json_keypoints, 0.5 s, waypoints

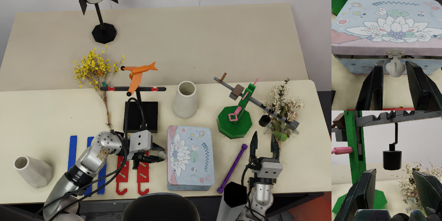R 285 -292 110, 96 -16 25, -16 -99 -1, 42. L 255 3 83, -5 -86 -50, -100 5 1, 23. Camera -9 -3 864, 46 -2 -89, -5 -100 -1
{"right": {"points": [170.8, -273.1, 79.6, 290.3, -261.8, 109.9, 280.4, -322.7, 109.1]}, "left": {"points": [260.8, 106.5, 143.0, 233.7, 3.7, 83.3, 276.6, 1.7, 82.7]}}

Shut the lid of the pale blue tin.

{"right": {"points": [170.7, -273.2, 79.6, 290.4, -262.1, 109.8, 280.4, -322.8, 109.0]}, "left": {"points": [260.6, 107.5, 125.5, 236.0, 4.7, 65.5, 274.3, 2.8, 65.4]}}
